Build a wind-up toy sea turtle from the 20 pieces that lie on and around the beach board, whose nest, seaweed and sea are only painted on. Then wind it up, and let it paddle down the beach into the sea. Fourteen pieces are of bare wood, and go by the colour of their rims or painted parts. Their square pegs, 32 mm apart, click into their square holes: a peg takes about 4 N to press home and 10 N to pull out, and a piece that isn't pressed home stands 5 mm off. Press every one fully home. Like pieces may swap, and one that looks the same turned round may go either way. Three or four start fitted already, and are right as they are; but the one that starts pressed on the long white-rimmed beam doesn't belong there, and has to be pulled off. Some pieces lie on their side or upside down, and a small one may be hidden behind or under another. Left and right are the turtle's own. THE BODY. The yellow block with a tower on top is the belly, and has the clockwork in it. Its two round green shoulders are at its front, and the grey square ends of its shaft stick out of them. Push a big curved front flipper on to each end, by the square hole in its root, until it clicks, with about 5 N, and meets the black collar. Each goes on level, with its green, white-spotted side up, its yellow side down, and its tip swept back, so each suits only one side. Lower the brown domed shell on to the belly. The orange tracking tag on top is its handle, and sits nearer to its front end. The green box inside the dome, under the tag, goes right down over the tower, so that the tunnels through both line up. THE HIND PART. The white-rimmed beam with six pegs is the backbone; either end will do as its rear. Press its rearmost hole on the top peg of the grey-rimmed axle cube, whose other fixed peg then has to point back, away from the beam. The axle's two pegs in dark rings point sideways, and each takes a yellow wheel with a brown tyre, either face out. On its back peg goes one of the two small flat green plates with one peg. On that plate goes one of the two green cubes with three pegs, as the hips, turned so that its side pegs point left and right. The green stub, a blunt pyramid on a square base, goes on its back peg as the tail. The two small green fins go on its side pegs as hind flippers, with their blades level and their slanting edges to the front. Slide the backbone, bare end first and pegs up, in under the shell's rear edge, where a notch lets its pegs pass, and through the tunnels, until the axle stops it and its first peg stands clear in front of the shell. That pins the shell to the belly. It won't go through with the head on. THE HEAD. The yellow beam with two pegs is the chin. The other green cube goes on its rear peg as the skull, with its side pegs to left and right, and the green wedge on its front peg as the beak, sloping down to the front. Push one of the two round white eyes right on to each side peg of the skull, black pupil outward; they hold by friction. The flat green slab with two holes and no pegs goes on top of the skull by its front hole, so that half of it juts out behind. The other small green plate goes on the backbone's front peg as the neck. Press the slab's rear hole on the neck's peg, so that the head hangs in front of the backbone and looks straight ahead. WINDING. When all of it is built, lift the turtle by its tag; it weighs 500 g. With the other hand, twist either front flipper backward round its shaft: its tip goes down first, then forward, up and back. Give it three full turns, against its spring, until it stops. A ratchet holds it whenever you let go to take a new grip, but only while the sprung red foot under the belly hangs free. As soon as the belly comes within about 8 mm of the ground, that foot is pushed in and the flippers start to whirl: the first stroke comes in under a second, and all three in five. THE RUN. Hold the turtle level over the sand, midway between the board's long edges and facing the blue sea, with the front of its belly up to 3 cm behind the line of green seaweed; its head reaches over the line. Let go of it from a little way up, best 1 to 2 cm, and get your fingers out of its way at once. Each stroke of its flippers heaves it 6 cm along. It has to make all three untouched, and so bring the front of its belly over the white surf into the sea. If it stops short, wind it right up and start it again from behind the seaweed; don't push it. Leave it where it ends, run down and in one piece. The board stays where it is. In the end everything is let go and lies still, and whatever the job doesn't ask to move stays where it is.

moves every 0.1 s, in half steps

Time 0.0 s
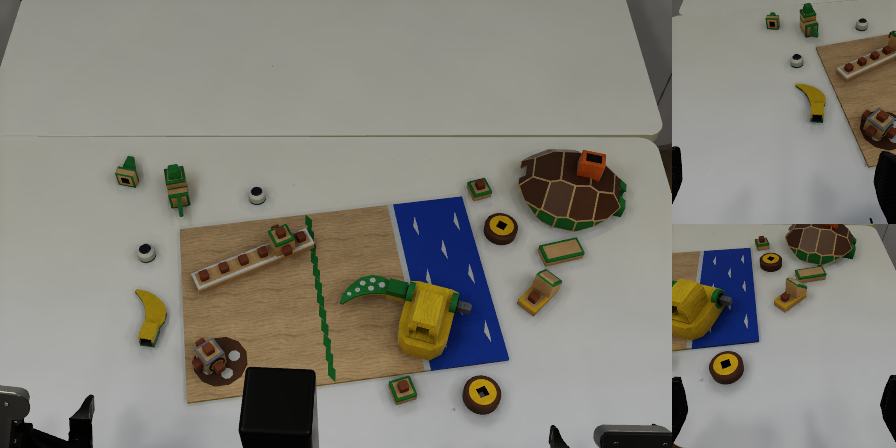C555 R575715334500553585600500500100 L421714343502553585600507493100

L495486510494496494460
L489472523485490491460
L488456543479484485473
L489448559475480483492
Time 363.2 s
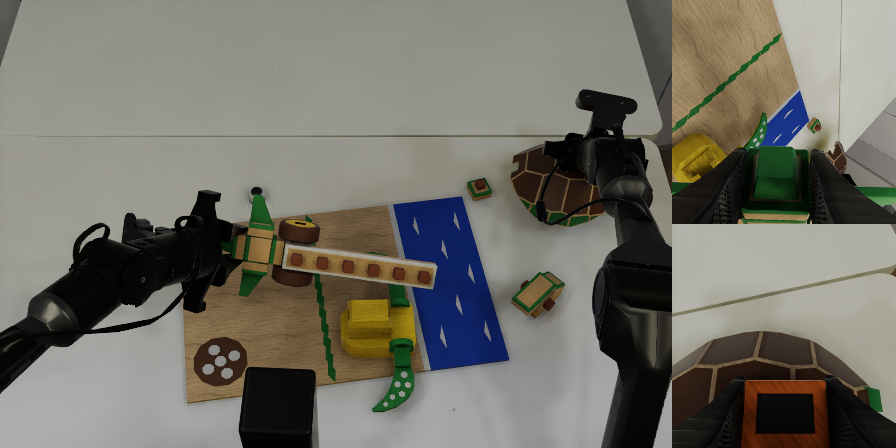C555 R596740454513573567597503478036 L470716397543567561515428568031

R454464473498496500490 L445504517498484500490
R444462463500494500490 L437504520500480500490
R433458456500494502490 L425504522500476500490
R448462469 L445506515498482500490
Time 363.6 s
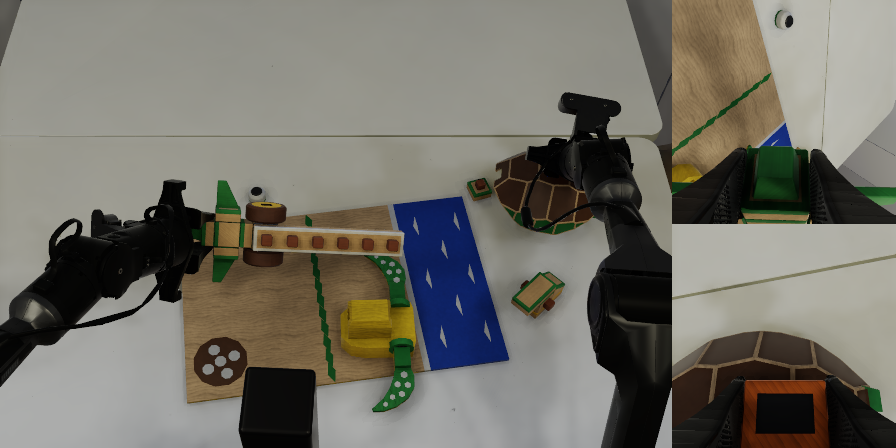C555 R588737448510575565598504480036 L460715401535566566507427568031

R446462467502496500490 L443504513498482502490
R442464459500494500490 L433502514500480502490
R437464449498494500490 L419502515500476500490
R452470465 L440506507498482500490
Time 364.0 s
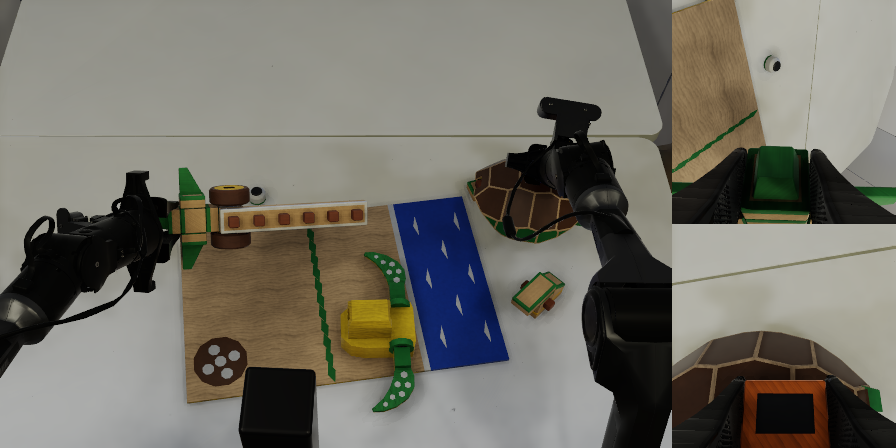C555 R579733441509576564598503483036 L448714405527565571498426568031

R446474469500496500490 L442506503498482500490
R436478466500494500490 L434504504498480500490
R426480460498494500490 L418504505500474500490
R444482471 L442506501498482500490
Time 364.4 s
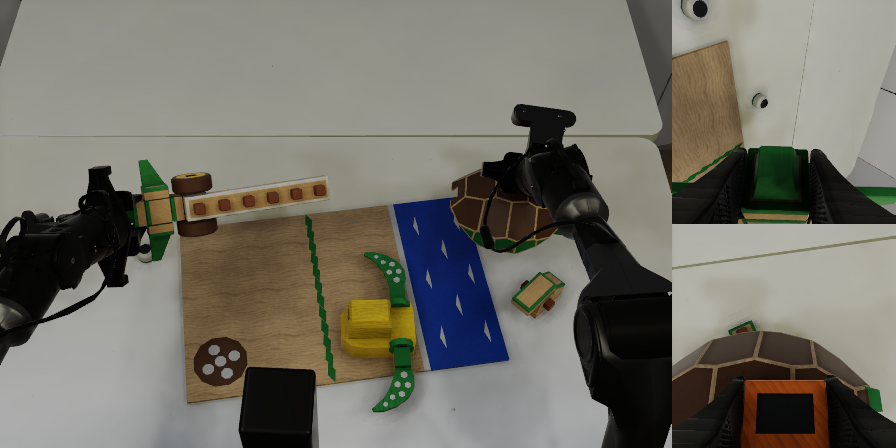C555 R569731436507578562599503486036 L437713406518564575490426566031

R442484473500496500490 L444506497498482500490
R436486470500496500490 L434504496498480502490
R426486464500494500490 L420502494500476502490
R442486473 L440506493498482500490
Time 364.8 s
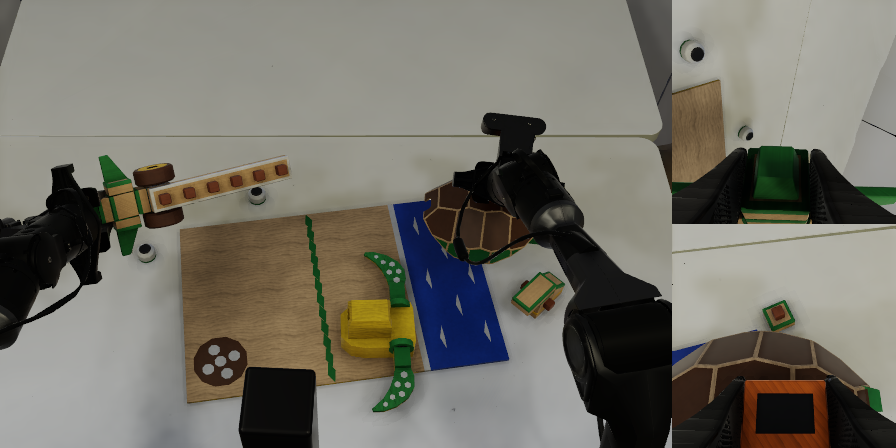C555 R558731431505579561599503488036 L426712407508563577482425563031

R444486469500496500490 L441506489498482500490
R440486463500496498490 L433506486498478500490
R429484456500496498490 L423504482498476500490
R444486467 L443506485498482500490
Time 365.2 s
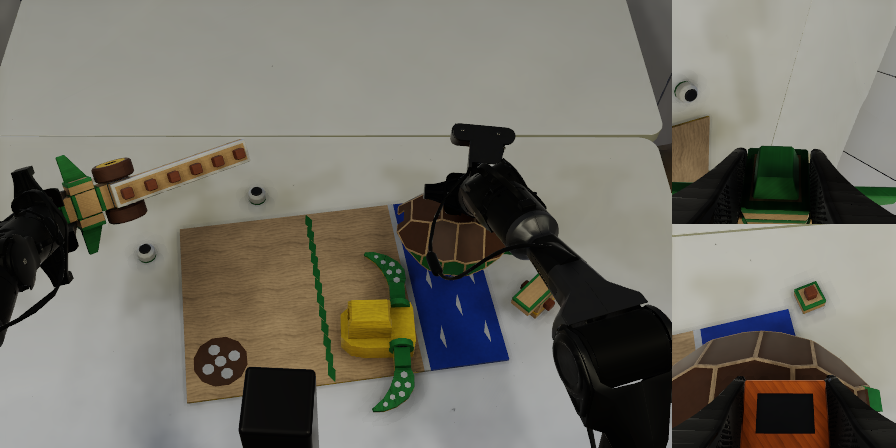C555 R548730425504580560600502491036 L414711405497562578475424560031

R448484463502496498490 L447506483498482500490
R446484457504496498490 L443508479498482500490
R437484449504496498490 L431506476498478500490
R450484463 L451508481498484500490
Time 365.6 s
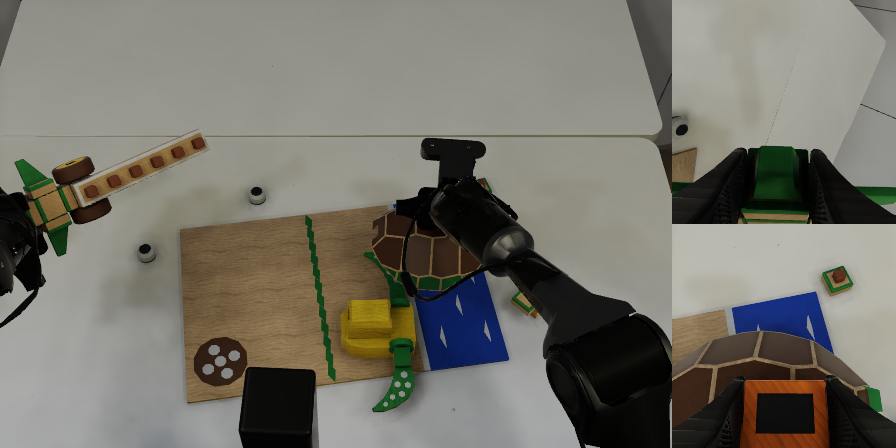C555 R539729419504579561600500493036 L404710403488561578469423555031

R452482461504496498490 L469508486498488498490
R449482453504496498490 L479510487498492498490
R443480443506496498490 L477508487498492498490
R455484456506496498490 L483508489498494500490
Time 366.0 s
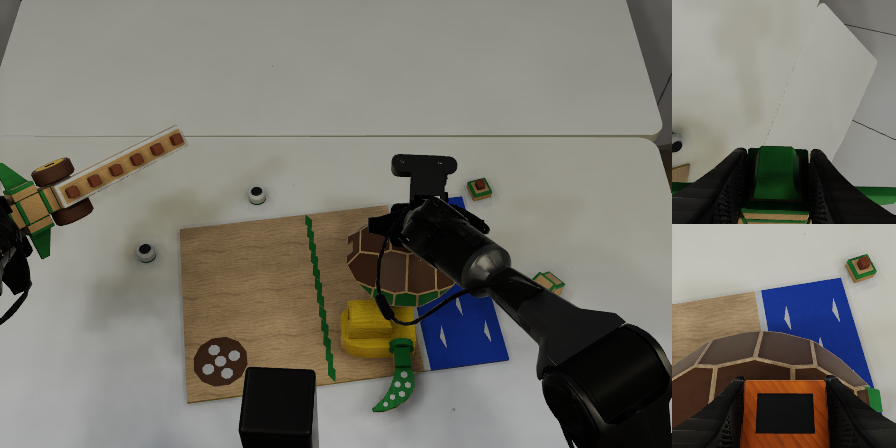C555 R529727412503578562600499496036 L399710402484561578466423553031

R459482456508496500490 L494508492
R457480450508496500490 L500510494
R450476439510496499490 L502510496
R461480454508496500490 L502510496
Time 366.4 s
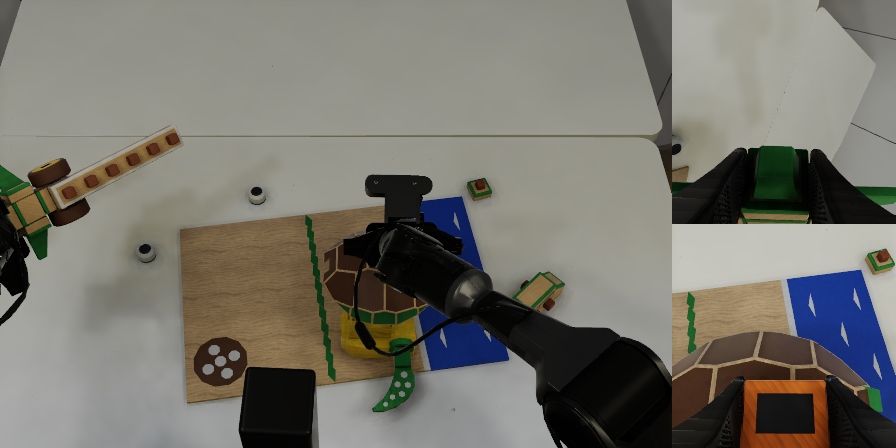C555 R521725404502576565600499499036 L399710401483561578465423553031

R465480454510496499490 L502508496
R469484454510498499490 L502508496
R469484452510498499490 L502508496
R476486463508498502490 L502508496
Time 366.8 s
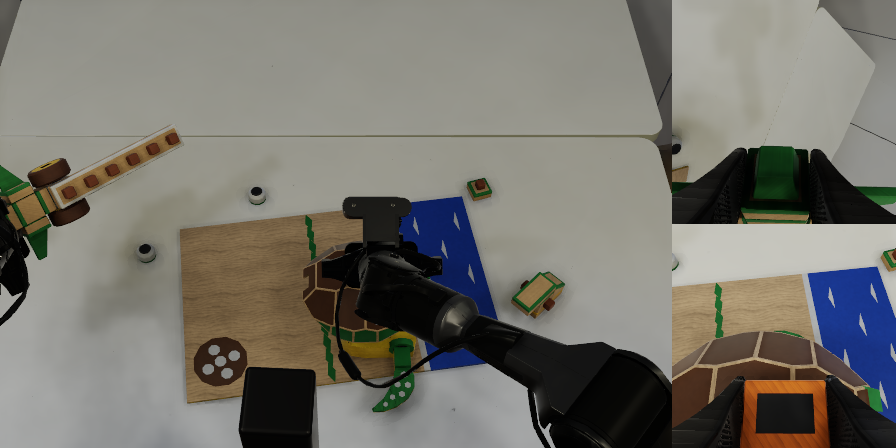C555 R515724396500573568600499501036 L399710401483561578465423553031

R483498477506498502490 L502508498
R489510487 L502508500
R491514488504498500490 L502508500
R491516490 L502508500
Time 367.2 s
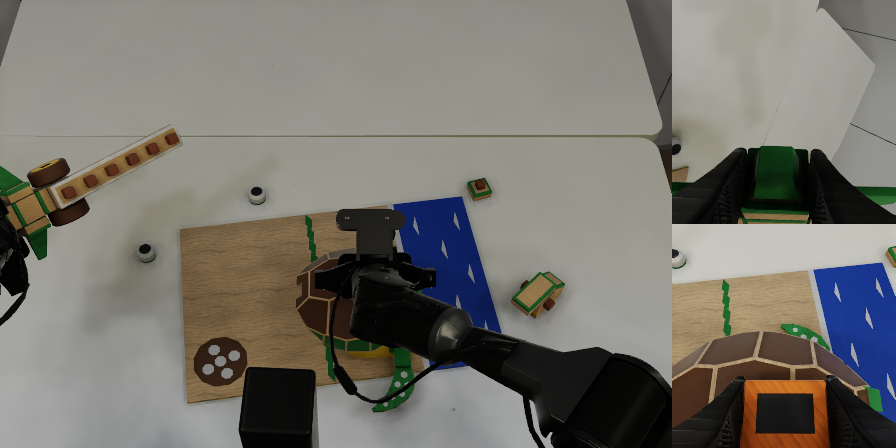C555 R514725394500572570600500501036 L398710401483561578465423553031

R490516493502496500490 L502508500
R490516495 L500508500
R494518496 L502508500
R496512498 L502508500
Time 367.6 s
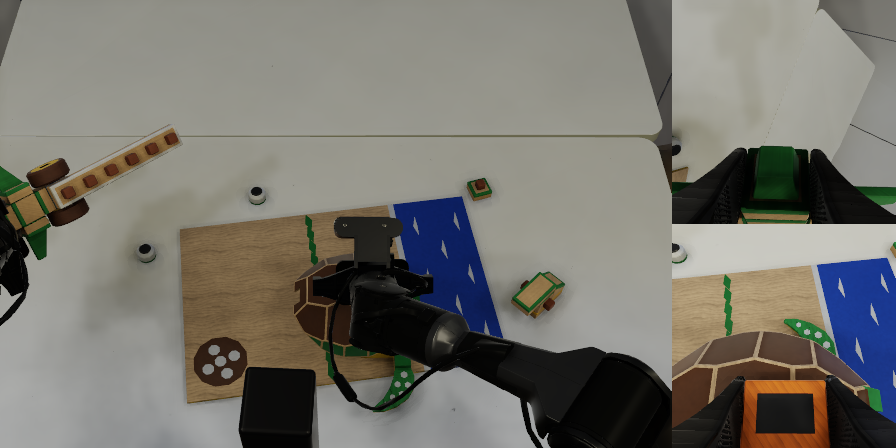C555 R513727393499572570600500501036 L398710401483561577465423553031

R496508498 L500508500
R496504498 L502508500
R496502498 L502508500
R496502498 L502508500
R498498498 L502508500
R500494498 L502508500
R500494498 L502508500
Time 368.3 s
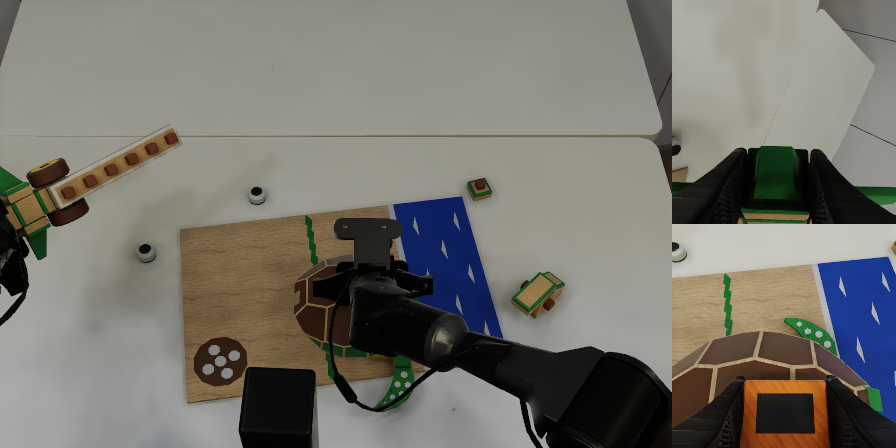C555 R513728393499572570600500501036 L398710401483561577465423553031

R498494498 L502508500
R498494496 L502508500
R496494496 L502506500
R496494496 L502506500
R498494498 L502506500
R498494498 L502506500
R498494498 L502506500
R498494496 L502506500
R496494496 L500506500
R498494498 L500504500
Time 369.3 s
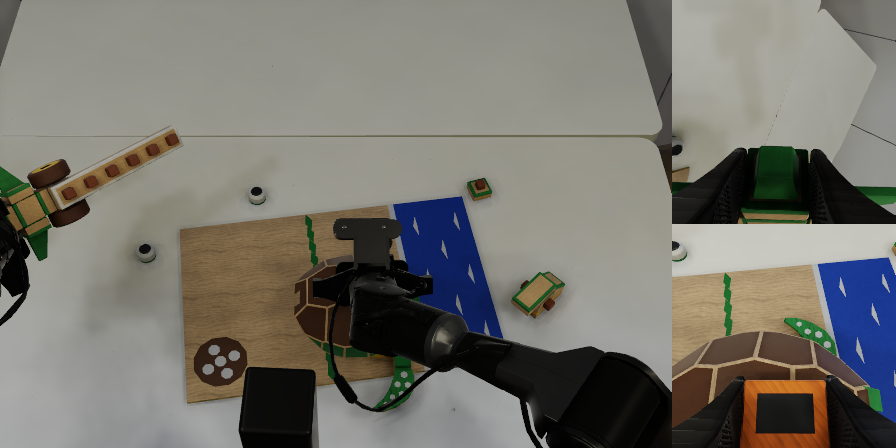C555 R513728393499572570600500502036 L399710401483561577465423553031

R498494498
R498494498
R498494498
R496500496502498502490
R494506496504496502490
R494506496
R496502498
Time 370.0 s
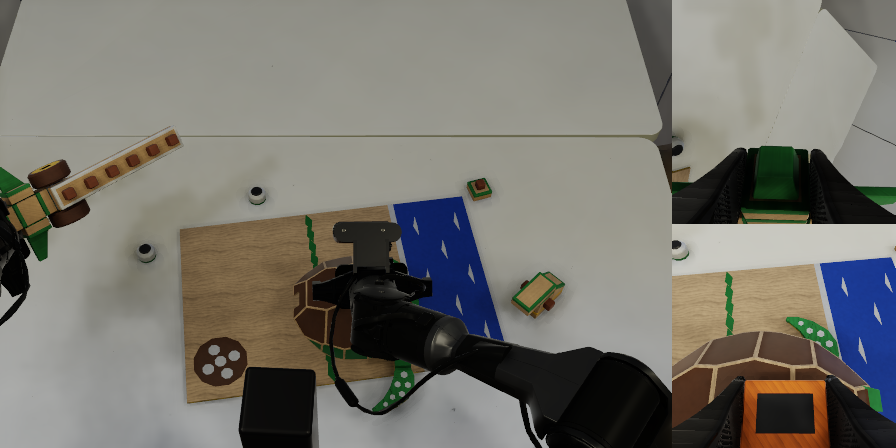C555 R512729393498571570600500503036 L399710401483561577465423553031

hold
R500496498
R500492500502500500490
R500494500
R500494500
R500494500
R500494500
R498494500
R498494498
R500494498
R500494500
R498494500
R500494500
R500494500
R500494500
R498494500
R498504498
R498516498500498498490
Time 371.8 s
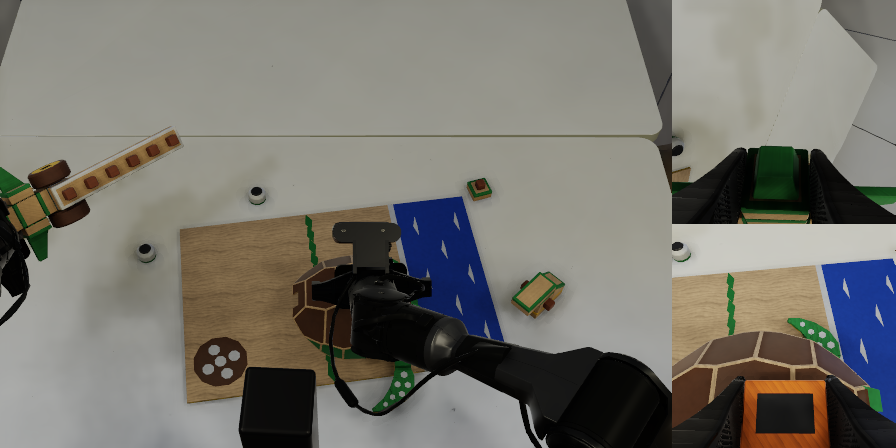C555 R512729393498570571600500502036 L399710401483561577465423554031

R500524498
R500528498
R500534498
R498536498
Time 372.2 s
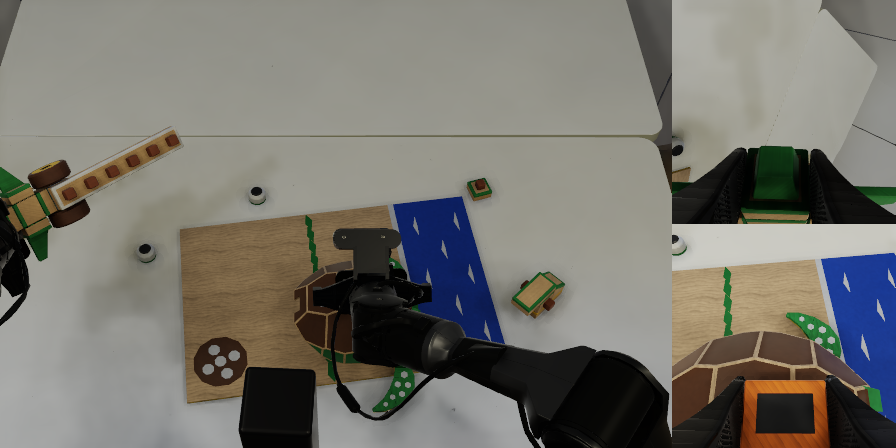C555 R512732393498571571600500503036 L399710401483561577465423554031

R498538498
R500538498
R500534498
R500526498
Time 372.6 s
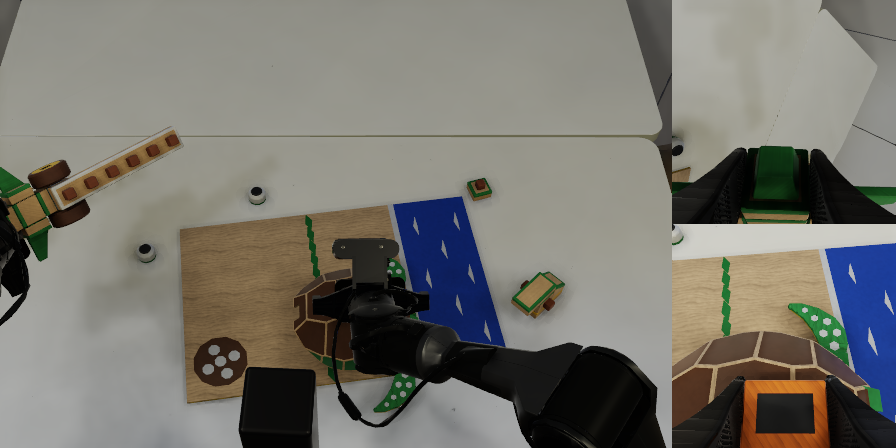C555 R512737393498571571600500503036 L399710401483561577465423554031

R500522498
R500522498
R500524498
R500518498
